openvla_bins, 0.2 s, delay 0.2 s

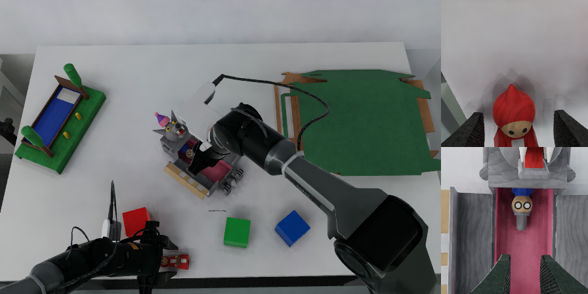R -31 10 823, -29 18 94, 61 -72 32, 22. L -100 232 807, 49 26 83, 3 -96 28, 47. Camera 850, -1 -42 -91

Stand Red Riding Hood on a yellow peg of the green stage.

128 128 128 128 128 128 60 128 128 128 128 128 128 129
